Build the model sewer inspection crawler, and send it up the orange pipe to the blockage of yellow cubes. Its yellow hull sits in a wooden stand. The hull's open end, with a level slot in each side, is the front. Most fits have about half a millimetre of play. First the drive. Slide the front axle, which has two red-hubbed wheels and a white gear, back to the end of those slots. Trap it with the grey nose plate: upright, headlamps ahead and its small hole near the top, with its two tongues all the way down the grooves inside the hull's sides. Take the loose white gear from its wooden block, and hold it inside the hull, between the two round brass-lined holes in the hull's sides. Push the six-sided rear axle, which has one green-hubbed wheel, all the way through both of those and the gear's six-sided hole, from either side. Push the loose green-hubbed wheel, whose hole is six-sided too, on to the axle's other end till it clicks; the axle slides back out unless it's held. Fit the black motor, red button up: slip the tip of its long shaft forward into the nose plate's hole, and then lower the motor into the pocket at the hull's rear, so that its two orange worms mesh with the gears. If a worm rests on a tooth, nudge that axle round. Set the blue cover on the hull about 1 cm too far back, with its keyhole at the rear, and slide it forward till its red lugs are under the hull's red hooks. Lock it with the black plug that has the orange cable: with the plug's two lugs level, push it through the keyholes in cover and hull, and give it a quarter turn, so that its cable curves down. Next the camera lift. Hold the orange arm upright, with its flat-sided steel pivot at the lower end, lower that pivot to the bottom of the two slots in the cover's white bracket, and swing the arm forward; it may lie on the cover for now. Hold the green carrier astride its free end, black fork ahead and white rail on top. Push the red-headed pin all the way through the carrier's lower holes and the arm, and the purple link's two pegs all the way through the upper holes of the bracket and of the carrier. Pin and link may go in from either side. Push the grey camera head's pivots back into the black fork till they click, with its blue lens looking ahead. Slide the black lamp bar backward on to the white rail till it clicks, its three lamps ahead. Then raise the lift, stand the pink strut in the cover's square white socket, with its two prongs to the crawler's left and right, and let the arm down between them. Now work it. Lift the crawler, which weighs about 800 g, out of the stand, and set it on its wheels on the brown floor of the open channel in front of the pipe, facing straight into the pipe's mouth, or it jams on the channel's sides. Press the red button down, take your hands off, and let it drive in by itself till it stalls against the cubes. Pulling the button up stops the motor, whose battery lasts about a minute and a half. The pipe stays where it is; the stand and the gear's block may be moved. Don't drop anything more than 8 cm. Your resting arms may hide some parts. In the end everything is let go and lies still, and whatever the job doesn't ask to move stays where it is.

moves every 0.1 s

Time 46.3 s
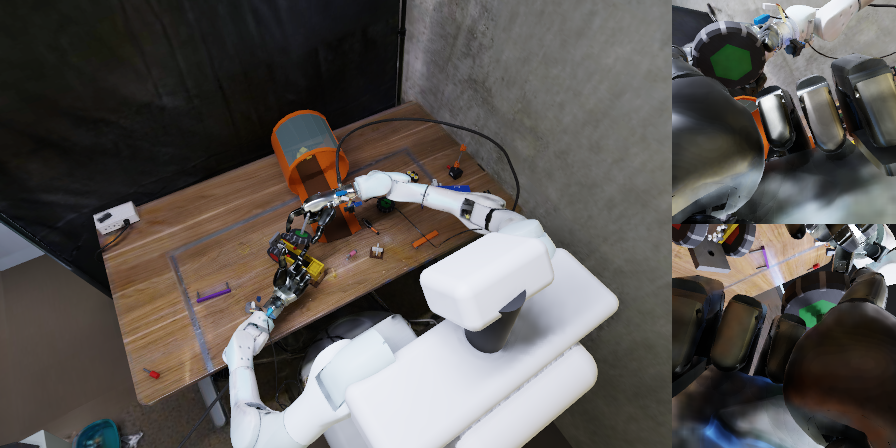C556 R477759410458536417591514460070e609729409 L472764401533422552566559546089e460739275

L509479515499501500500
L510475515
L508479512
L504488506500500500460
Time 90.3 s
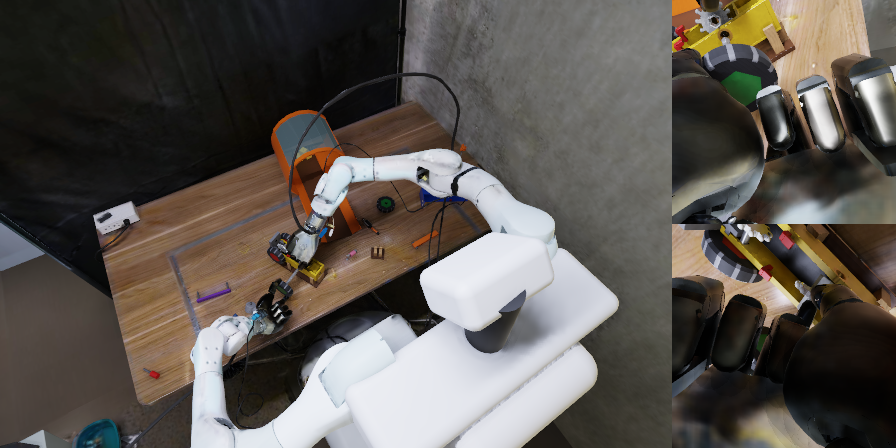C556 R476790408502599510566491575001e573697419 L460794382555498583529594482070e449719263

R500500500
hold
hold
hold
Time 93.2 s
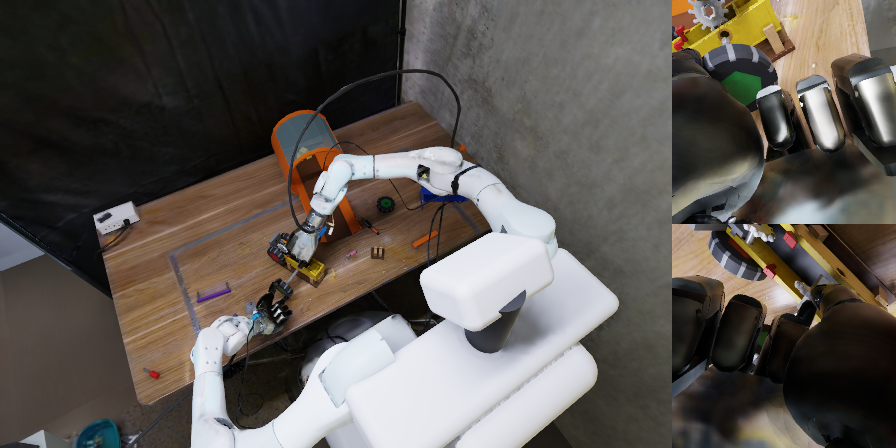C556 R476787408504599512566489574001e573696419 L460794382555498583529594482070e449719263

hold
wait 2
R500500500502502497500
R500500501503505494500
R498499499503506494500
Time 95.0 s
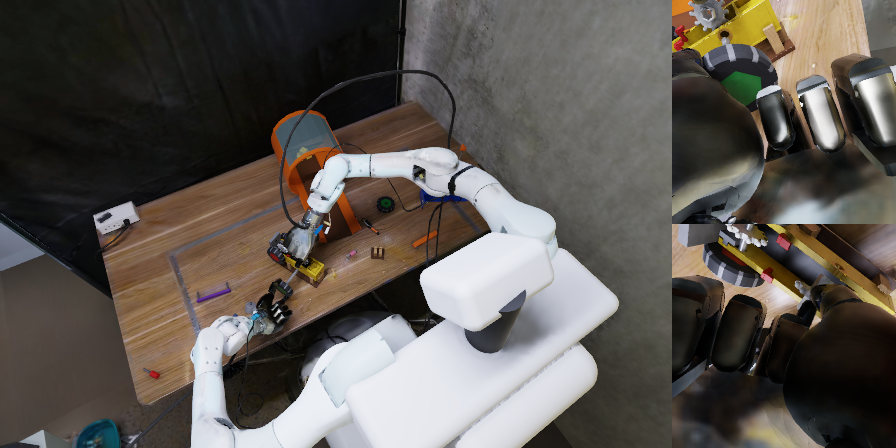C556 R476787408509600502573492567001e571695418 L460794382555498583529594482070e449719263

R503503503489501507500
R502503503489501507500
R502503503489501507500
R501503503494502504500
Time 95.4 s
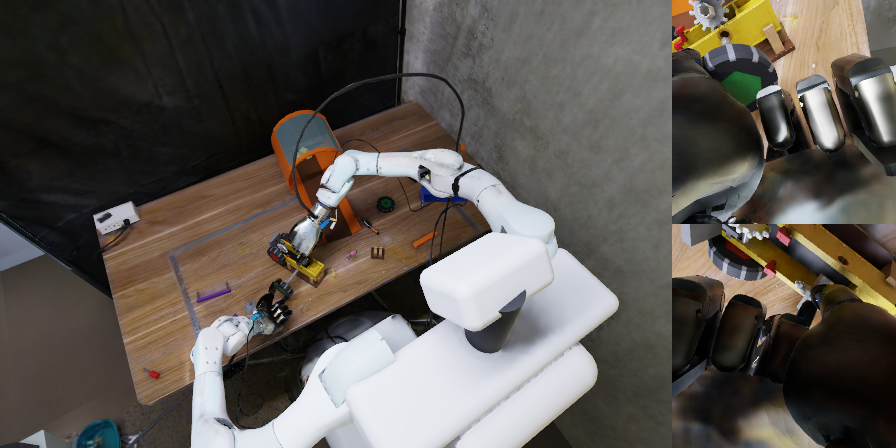C556 R476787408499599488574509567001e575698419 L460794382555498583529594482070e449719263

R502504503
hold
hold
hold
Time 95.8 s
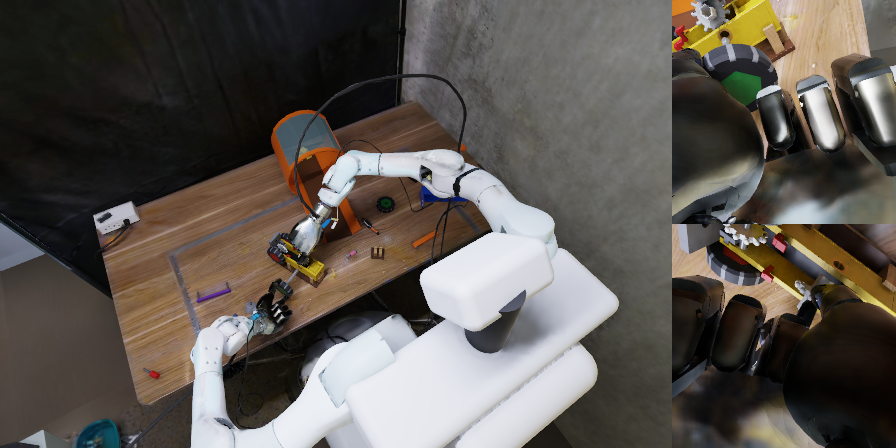C556 R476788408499599487574510566001e575699420 L460794382555498583529594482070e449719263

hold
R498500497501500499500
R497500495503500498500
R496499492504499497500
R495498492503499498500
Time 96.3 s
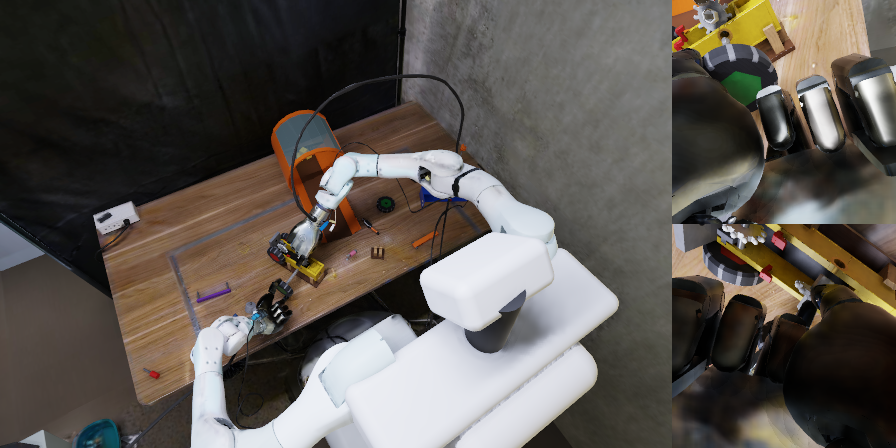C556 R476788407502600491575505566001e574698419 L460794382555498583529594482070e449719263

R495498493
R496498494502499499500
R496499494
R495498493
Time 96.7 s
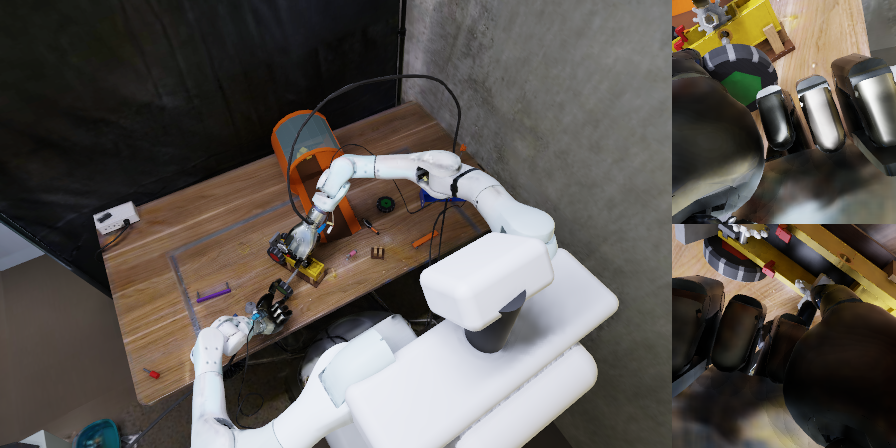C556 R475788406503600494575502566001e573698419 L460794382555498583529594482070e449719263

R496498492
R496498492
R496498493
R495499493
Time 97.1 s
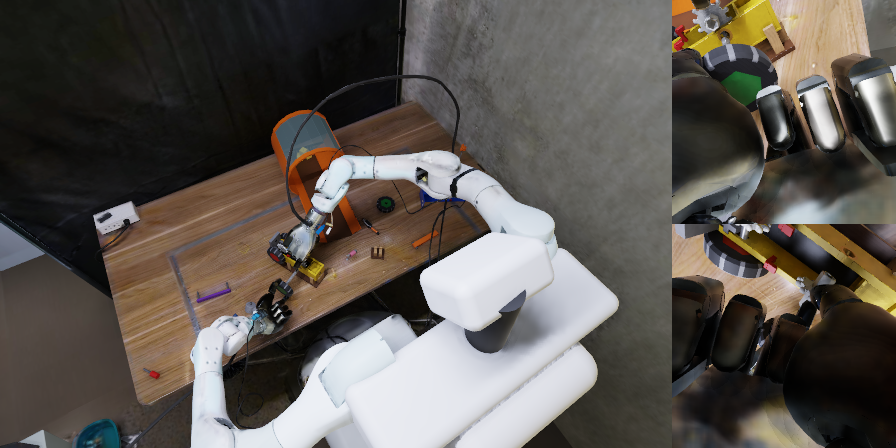C556 R474788405503600494575501567000e573698418 L460794382555498583529594482070e449719263

R496499493
R497499495
R498499496
R498499496
R498499496
R498499496
R500500500
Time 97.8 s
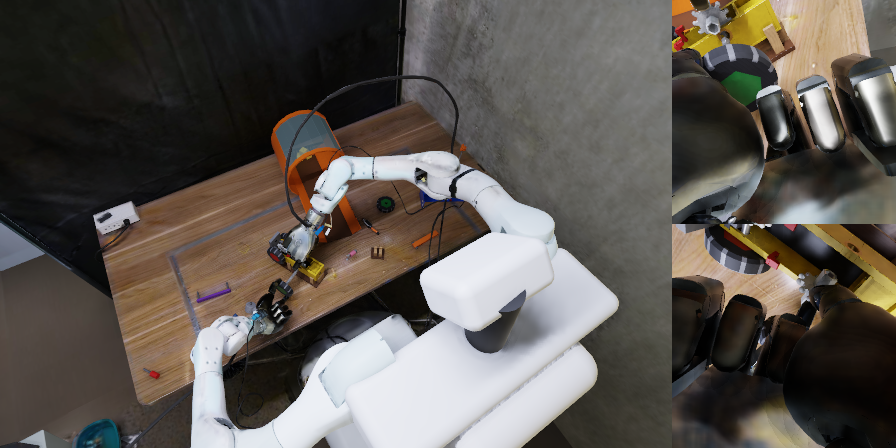C556 R473788404503600494574502567000e572698418 L460794382555498583529594482070e449719263

hold
hold
hold
hold
R502499502504499498500
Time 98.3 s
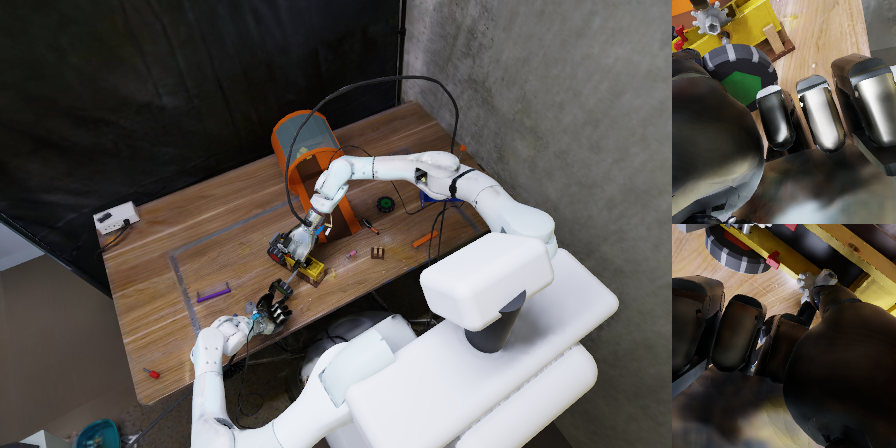C556 R473788405503600494574502567000e572698418 L460794382555498583529594482070e449719263

R505498503508497497500
R505498503507496497500
R505499505504498498500
R506500509
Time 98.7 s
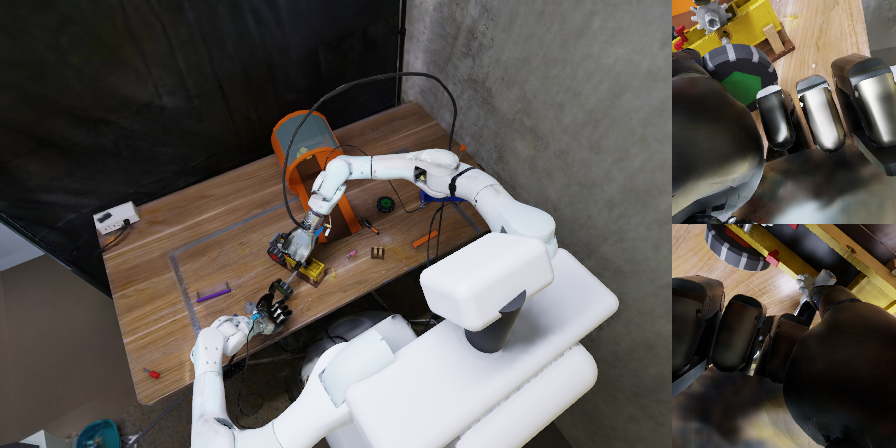C556 R474787405506600500572496569000e571696418 L460794382555498583529594482070e449719263

R507501509
R505502507
R504502506
R503501505
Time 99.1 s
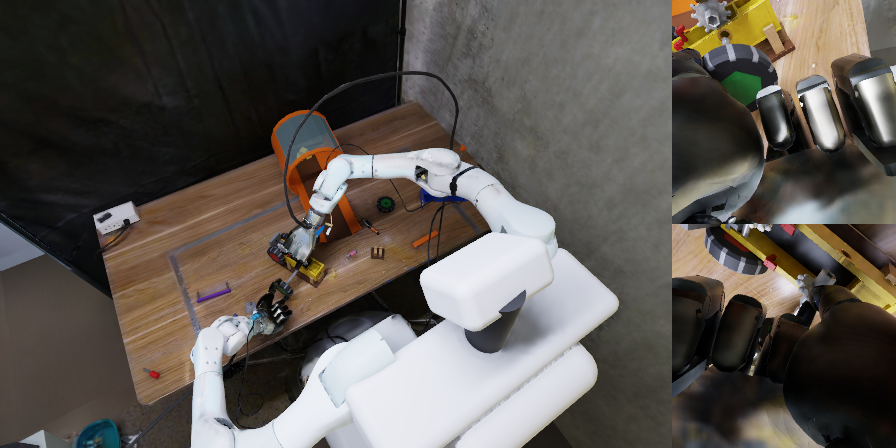C556 R475787405506600501572495569000e572696419 L460794382555498583529594482070e449719263

R503501505
R503502505
R503502505
R503502504
R502501503
hold
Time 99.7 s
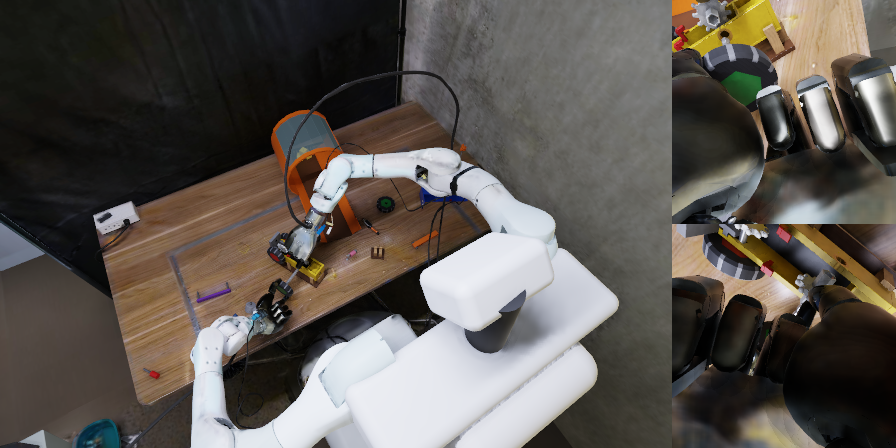C556 R476787407506600501572494569000e572696419 L460794382555498583529594482069e449719263

hold
hold
R501500501501501498500
R501500501503502496500
R499500499502501498500
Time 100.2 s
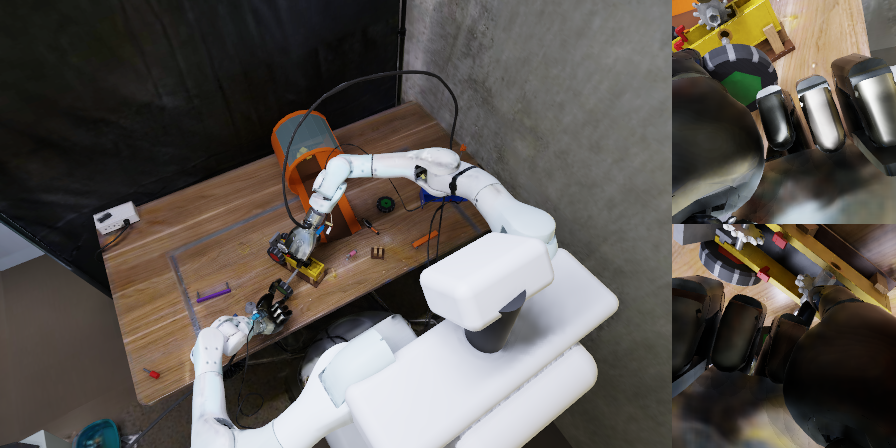C556 R476787407509599504573491568000e572696419 L460794382555498583529594482069e449719263

R499500498
R500501499
R500502500
R500503500
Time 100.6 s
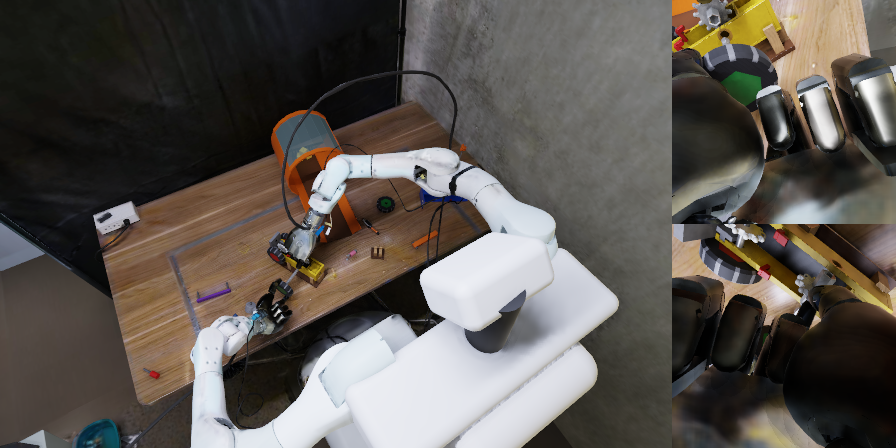C556 R476787407509599504573490568000e571696418 L460794382555498583529594482069e449719263

R500503500
R500503500
R499503500
R499503500
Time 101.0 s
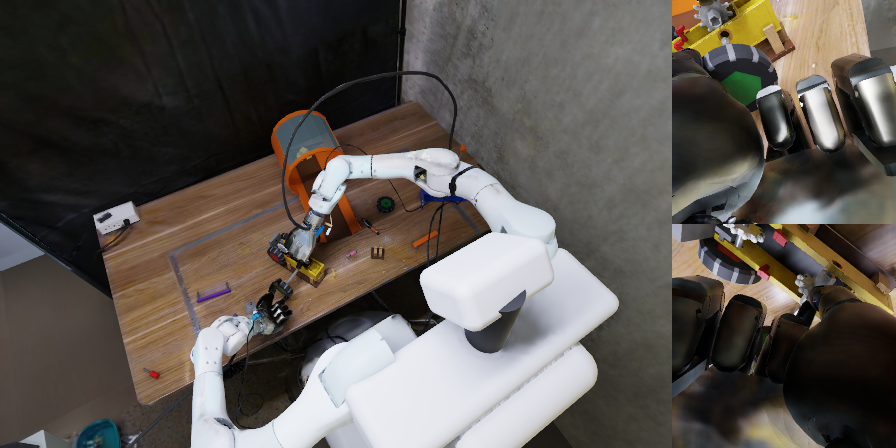C556 R476788407509600504573491568000e571696418 L460794382555498583529594482069e449719263

R500503500
hold
hold
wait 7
R500501499500501499500
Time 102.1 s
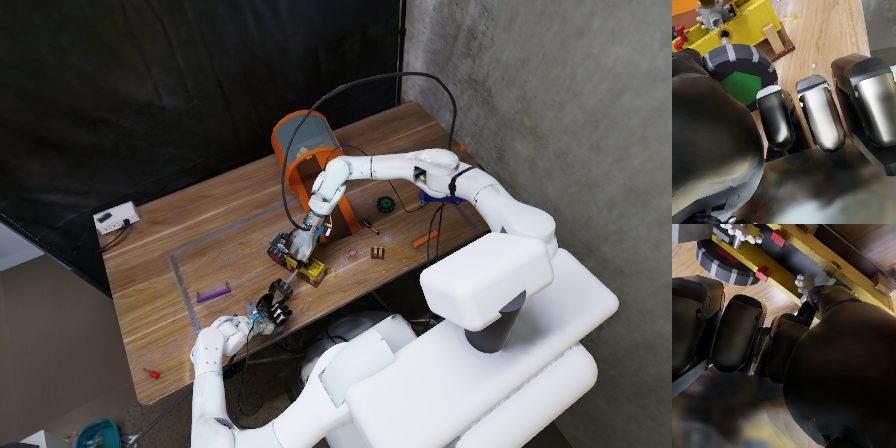C556 R476789407510599504573490568000e571696418 L460794382555498583529594482069e449719263

R500503499
R500505499
R500505499
R499505499
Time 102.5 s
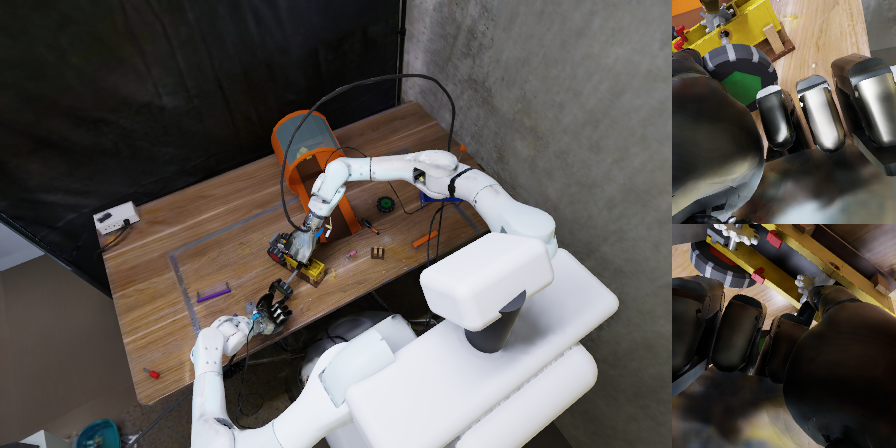C556 R476790407510599504573490567000e571697418 L460794382555498583529594482069e449719263

R499505500
R500504500
R500503499
R500502499
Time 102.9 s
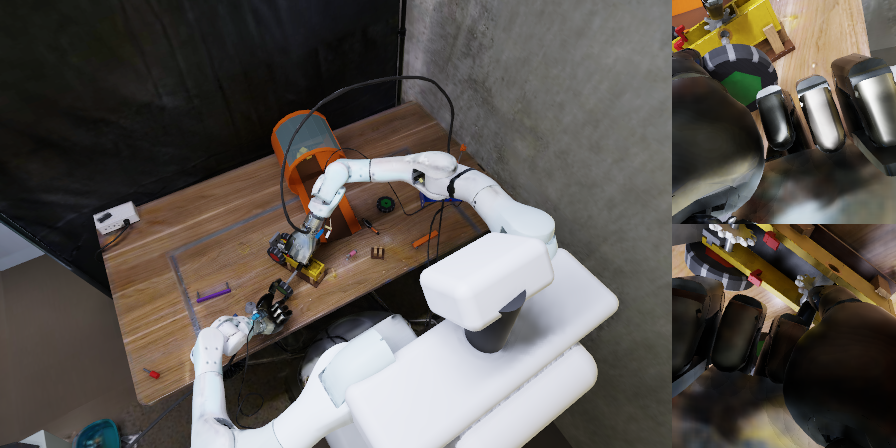C556 R476792407510599504573490567000e570698417 L460794382555498583529594482069e449719263

hold
hold
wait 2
R500499500501500500500 L501500502499502500490
R500499500502499499500 L502500504
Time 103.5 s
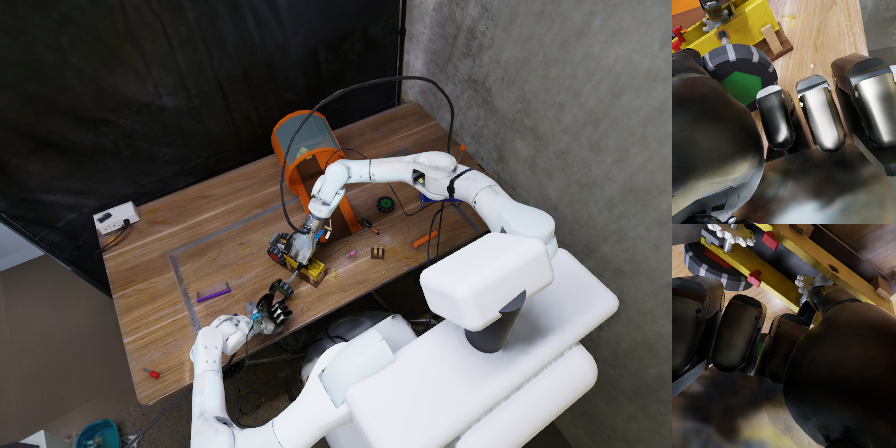C556 R476792407511599505573489567000e570698417 L460794382557499582529594481069e449719264

L501499505
L502499504
L503500503
L503500503
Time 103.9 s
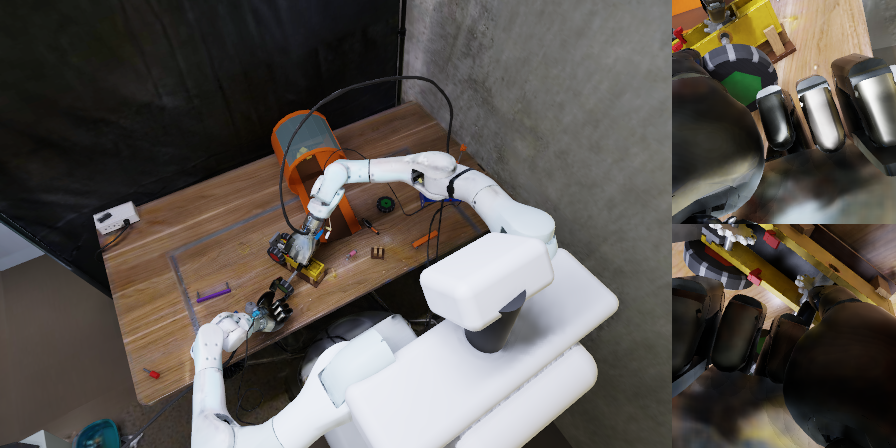C556 R476792407511599505573488567000e570697417 L461794384557499582529594481069e448720265

L503500503
L503499503
L502499502
L501499502
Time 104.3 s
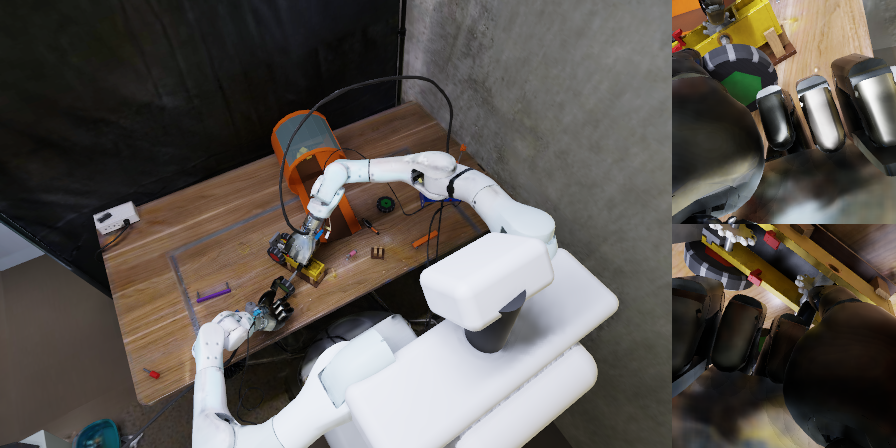C556 R476792407511599506573488567000e570697417 L461794384557499582529594481069e448720265

hold
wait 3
L501500501
L502500503500501501490
L503500504
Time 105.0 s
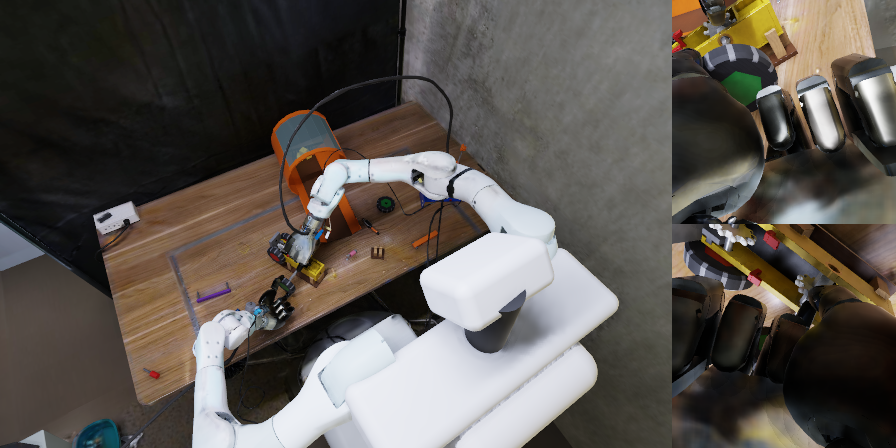C556 R476792407511599506573488567000e570697417 L462794385557500582528594481069e448720266

L503500504
L503500504
L504500505
L504500505
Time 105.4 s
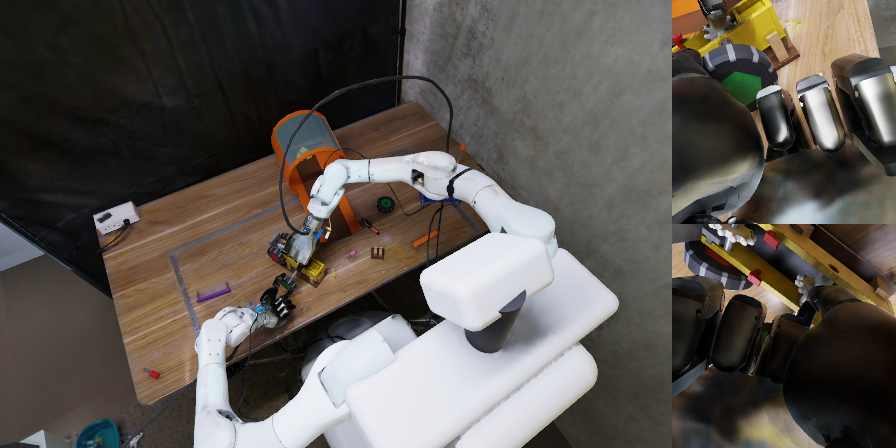C556 R476792407511599506573488567000e570697417 L463794387558500582528594481069e449722267

L504500505
L505500506
L504500505
L504500505
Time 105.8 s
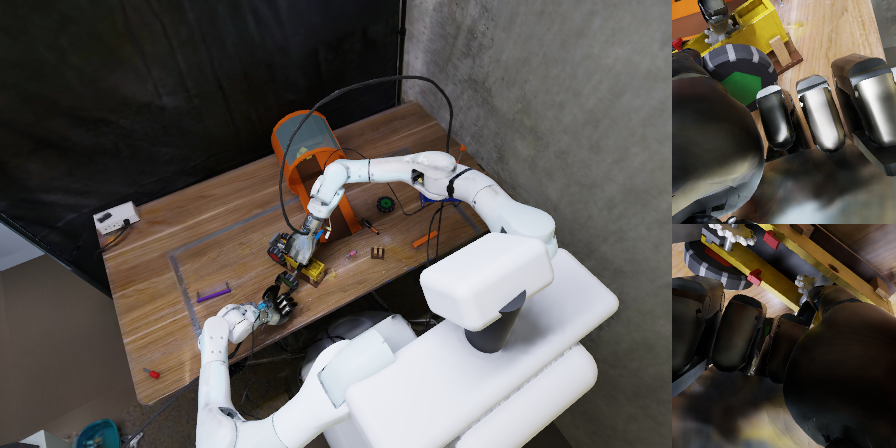C556 R476792407511599506573488567000e570697417 L464794389558500582528594481069e449723268

L505500506
L504500505
L504500505
L505500505
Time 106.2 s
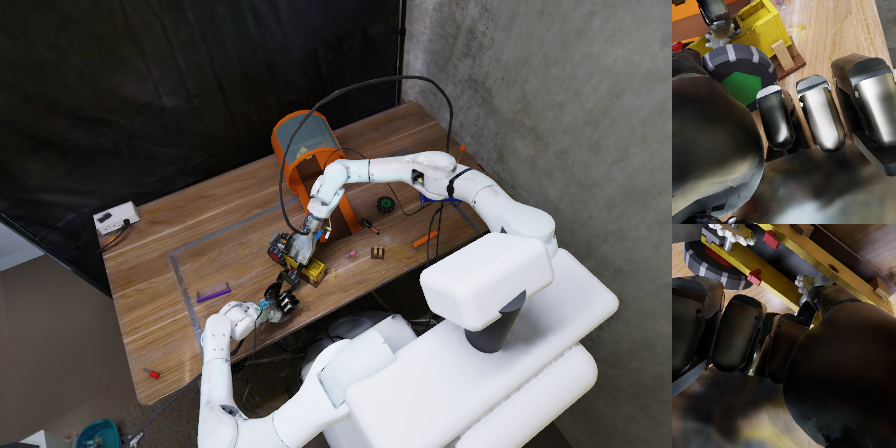C556 R476792407511599506573488568000e570697417 L466794391558500582528594481069e449724269

L504500505
L504500504
L503500503
L503500503
